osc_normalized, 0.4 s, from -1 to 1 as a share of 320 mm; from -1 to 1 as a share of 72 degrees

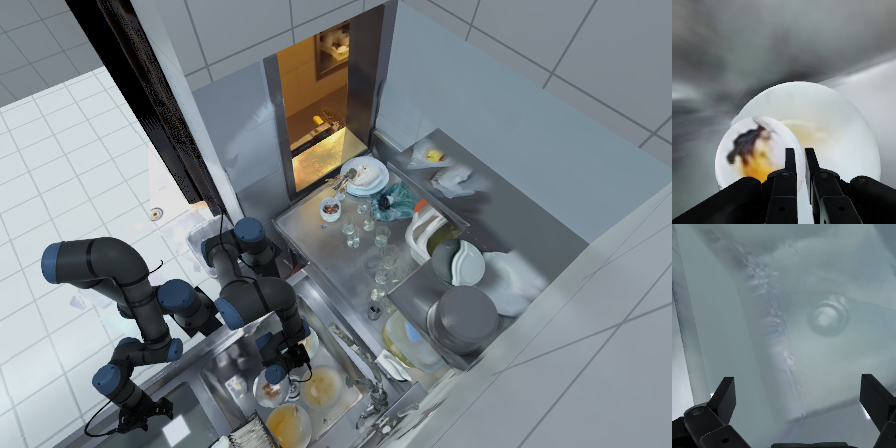R 263 -515 428, 45 -10 -89, -44 -89 -12, 88. L 396 30 112, -14 55 -82, 87 -33 -37, 9. Camera 755 -151 1900, -33 39 -86, 75 66 1

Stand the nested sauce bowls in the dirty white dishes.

[0.000, 0.000, 0.000, 0.000, 0.000, 0.000, -1.00, -0.006, -0.003, -0.018, 0.003, -0.004, -0.005, 1.00]
